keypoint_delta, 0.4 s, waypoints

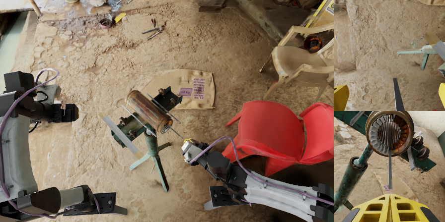R 77 740 295, -59 25 76, 56 -55 62, 0. L -396 591 342, -2 91 42, 100 0 7, 94. Camera 1583, -1 86 52, 100 1 0

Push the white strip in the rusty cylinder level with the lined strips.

R495500503501498501501498500 L500500500
